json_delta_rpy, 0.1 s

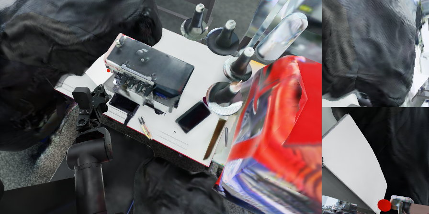R 375 9 96, 82 38 -42, 41 -91 0, 0. L 363 334 307, 80 -20 -57, -26 -97 -2, 107. Camera 220 -345 783, 26 13 -96, 44 -90 0

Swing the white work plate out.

{"right": {"position": {"x": -11.6, "y": -8.1, "z": 6.6}, "rotation": {"roll": -0.1, "pitch": 0.1, "yaw": -0.2}}}
